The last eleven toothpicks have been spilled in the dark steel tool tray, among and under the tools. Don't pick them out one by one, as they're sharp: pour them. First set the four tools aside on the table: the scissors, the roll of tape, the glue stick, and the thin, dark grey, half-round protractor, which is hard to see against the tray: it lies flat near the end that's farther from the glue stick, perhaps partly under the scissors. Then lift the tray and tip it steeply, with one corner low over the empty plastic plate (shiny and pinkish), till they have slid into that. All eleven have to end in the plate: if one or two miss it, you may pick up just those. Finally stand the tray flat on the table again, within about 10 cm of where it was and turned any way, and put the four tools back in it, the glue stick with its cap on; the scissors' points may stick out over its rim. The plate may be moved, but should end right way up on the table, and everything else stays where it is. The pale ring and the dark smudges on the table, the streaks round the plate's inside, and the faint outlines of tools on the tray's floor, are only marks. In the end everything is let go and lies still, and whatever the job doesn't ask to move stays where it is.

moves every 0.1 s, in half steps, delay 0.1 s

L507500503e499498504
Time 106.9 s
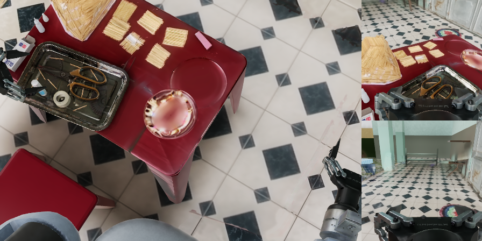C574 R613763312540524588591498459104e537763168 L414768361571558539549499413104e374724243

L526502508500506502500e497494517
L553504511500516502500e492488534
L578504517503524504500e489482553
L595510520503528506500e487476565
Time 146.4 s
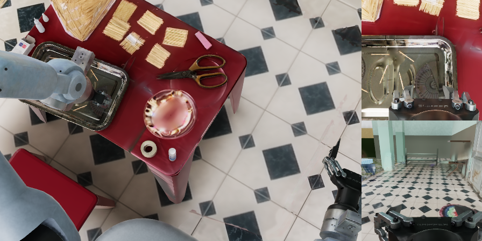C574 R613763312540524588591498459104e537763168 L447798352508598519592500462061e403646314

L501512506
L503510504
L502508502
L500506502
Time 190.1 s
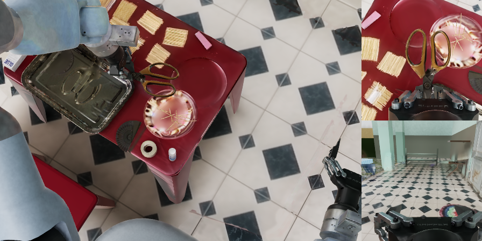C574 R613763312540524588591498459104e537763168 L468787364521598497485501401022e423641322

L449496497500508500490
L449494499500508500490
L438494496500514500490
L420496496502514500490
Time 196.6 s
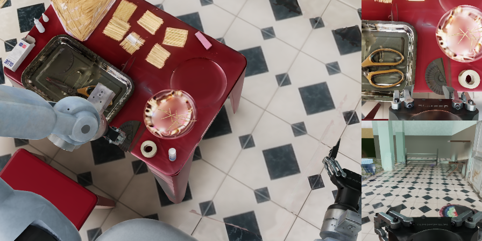C574 R613763312540524588591498459104e537763168 L460789326510598518585501447060e389652305

L512502490498488500500
L514504489500488500500
L516504487500488498500
L514504485500488498500
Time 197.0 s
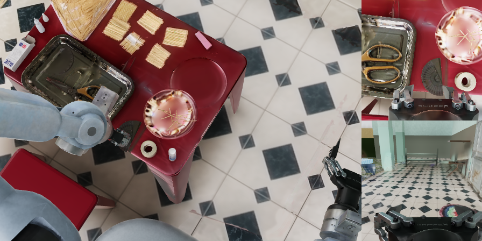C574 R613763312540524588591498459104e537763168 L462790324509598519588501453060e388656306

L512504488500488500500
L508502490498494500500
L505502495
hold
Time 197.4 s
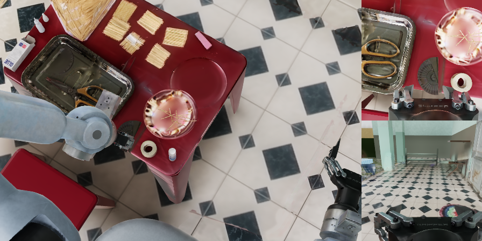C574 R613763312540524588591498459104e537763168 L464790322508598519591501459060e389658308

hold
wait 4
L506516509
L509530515
L507532517
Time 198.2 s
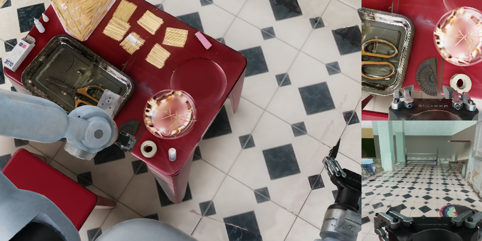C574 R613763312540524588591498459104e537763168 L465792323508598518591500459060e390659310

L504526513
L504522511
L504518510
L503514508
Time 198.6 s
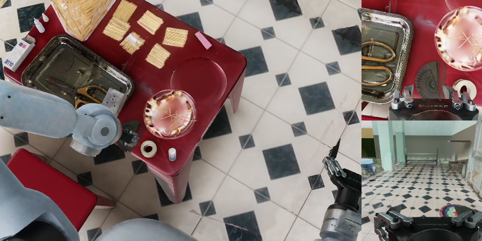C574 R613763312540524588591498459104e537763168 L466797326508598518591500459060e395660314

L503512508502500498500
L501508506
L498506502
L498506500
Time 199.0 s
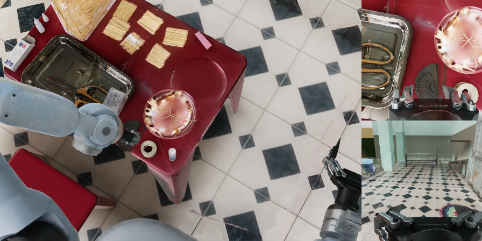C574 R613763312540524588591498459104e537763168 L466799327509598519591500459060e397661316

L500506500
L500506502
L500506502
L500506502
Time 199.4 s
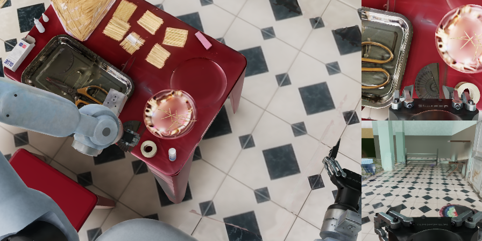C574 R613763312540524588591498459104e537763168 L466801327509598519591500459060e397661317

hold
hold
hold
hold
L500500502500500502478
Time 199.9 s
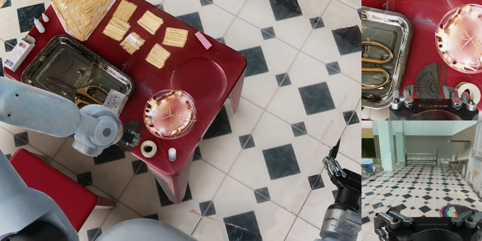C574 R613763312540524588591498459104e537763168 L466801327509598519591500459060e398661317

L500500500500500502478
L500500500500500500484
L500500500500500500489
L500500500500500500489
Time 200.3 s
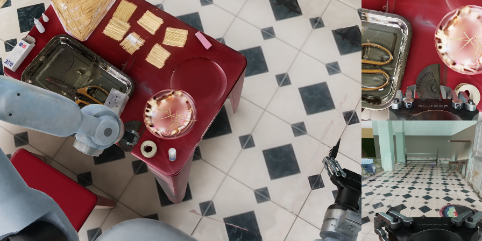C574 R613763312540524588591498459104e537763168 L467801327508598519591500458051e398661317

L498500498500500500489
L493460505
L488422510
L479436534502502498490
L466470551
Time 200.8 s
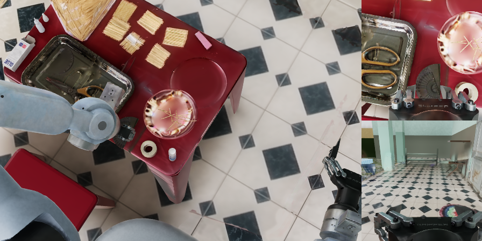C574 R613763312540524588591498459104e537763168 L464792329508598519590501457051e391659311

L451488555500502500490
L451492557500504500490
L447494560
L443496561502502502490e513454496
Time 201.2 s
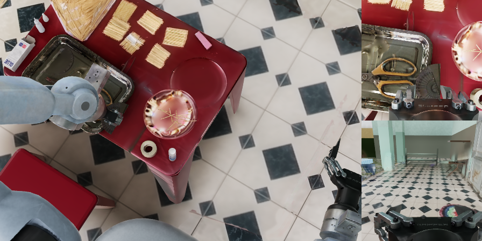C574 R613763312540524588591498459104e537763168 L456790339510598518589499454051e385656303

L462496541e519462503
L460498541500502502490
L455500546500504500490
L442498561502504502490
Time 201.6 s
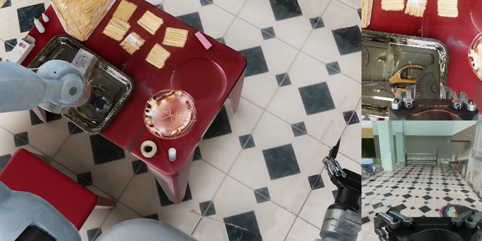C574 R613763312540524588591498459104e537763168 L448790347510598518588499452051e388649303

L460498539e524472508
L460498539500502502490e529470513
L453502543
L440504555498502502490
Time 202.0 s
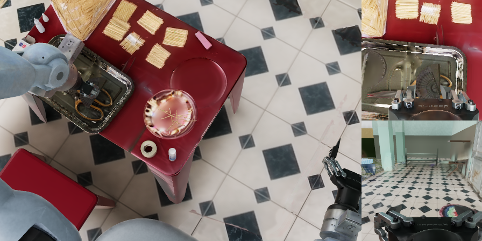C574 R613763312540524588591498459104e537763168 L441789357511598518586499449051e391645304

L460502537e520488513
L460502537500502502490e525486518
L453504543
L439504557500504502490
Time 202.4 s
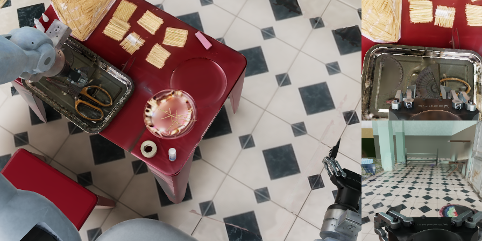C574 R613763312540524588591498459104e537763168 L433789365511598517585499447051e394644306

L460502537
L462504539e524498520
L462508541500504500490e529502525
L450506549
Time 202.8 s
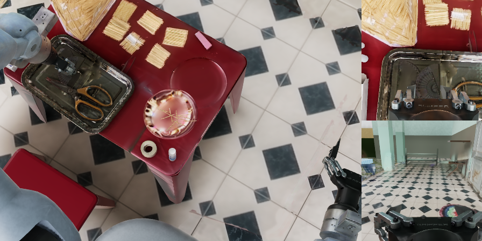C574 R613763312540524588591498459104e537763168 L424790373512598516584499445050e396645309

L463504535
L481516520
L491530508500502500490e512520520
L494532503e514518520
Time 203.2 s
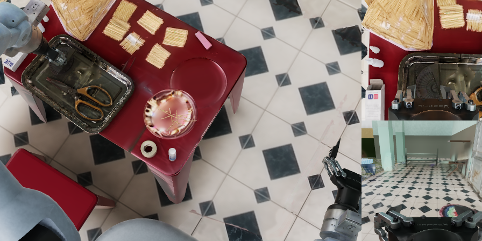C574 R613763312540524588591498459104e537763168 L418792380511598517583501444050e399647312

L494526503
L499518504
L498516502
L496516501
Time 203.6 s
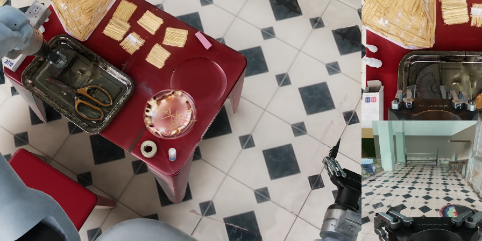C574 R613763312540524588591498459104e537763168 L417797380511598517582501443050e400651315

L498516502
L498514502
L498512502
L500506500
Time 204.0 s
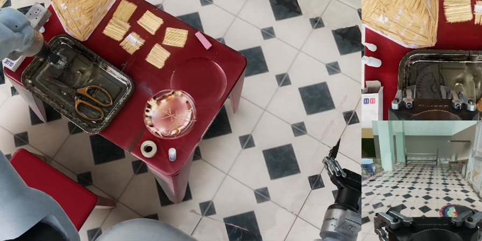C574 R613763312540524588591498459104e537763168 L417799381511598517582501443050e401653316

hold
L499502496
hold
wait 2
L500502498500500498514
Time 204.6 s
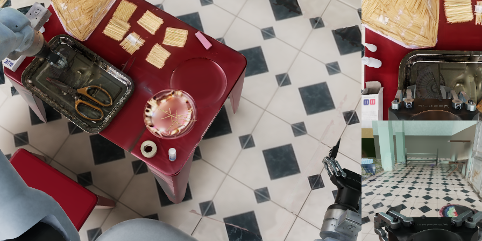C574 R613763312540524588591498459104e537763168 L417800381511598517582501443050e400653316

L500502498500500498512
L500502498498500500509
hold
hold
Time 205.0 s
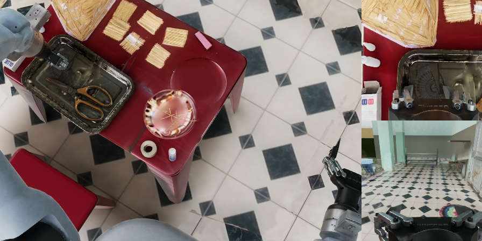C574 R613763312540524588591498459104e537763168 L417800381512598517582500443061e400653316

hold
hold
L502456498
L505414495
L532420484504506497500
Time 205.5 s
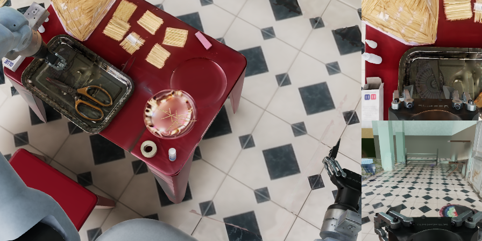C574 R613763312540524588591498459104e537763168 L416796379511598515582500443061e400650315

L548452463504510497500
L542480452500508500500e514460487
L545486456500510500500e519466493
L551492453500512500500
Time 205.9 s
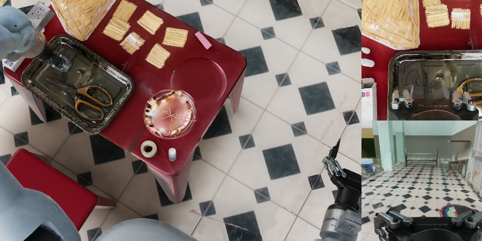C574 R613763312540524588591498459104e537763168 L424787373512598516579500439061e401640310

L557496443500510498500
L539496465500506498500
L538496463500508498500
L545494458502510500500
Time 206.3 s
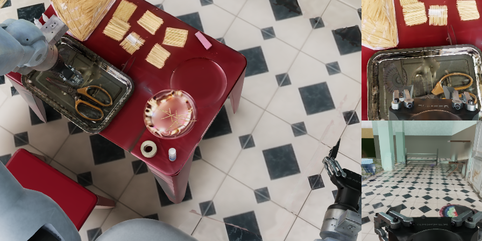C574 R613763312540524588591498459104e537763168 L432787364513598515576500435061e403637309

L558494445500512500500
L541494465500508500500
L543494466500508498500
L550494459502510498500
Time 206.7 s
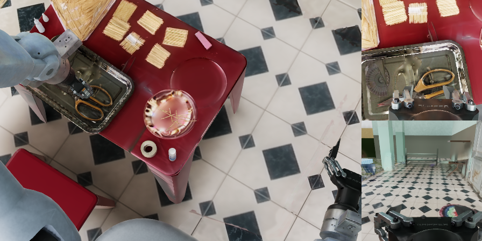C574 R613763312540524588591498459104e537763168 L439786356513598514572500430061e404634308

L562494447502512498500
L543494464500508498500
L543496464500508498500
L548498459502510500500
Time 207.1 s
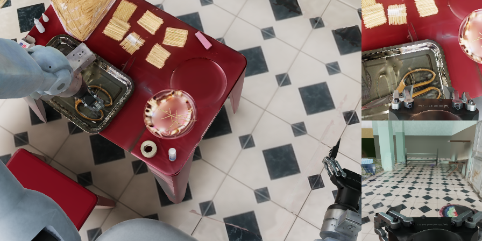C574 R613763312540524588591498459104e537763168 L448786347514598514567501426061e406633308

L561498445500512498500
L542498462500508498500
L540500463500508498500
L547502455500510500500
